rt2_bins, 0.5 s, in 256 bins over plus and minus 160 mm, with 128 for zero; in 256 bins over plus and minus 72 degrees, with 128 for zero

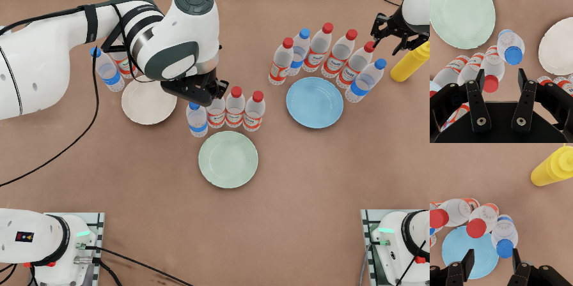R 502 -442 266, -1 1 -100, -47 -88 0, 55. L 372 81 255, -1 1 -100, 39 92 1, 54. Camera -32 37 1048, 31 1 -95, -1 -100 -2

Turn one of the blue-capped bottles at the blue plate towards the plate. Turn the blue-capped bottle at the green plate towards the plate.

0 122 126 127 128 128 128 98 124 139 126 128 128 128 100
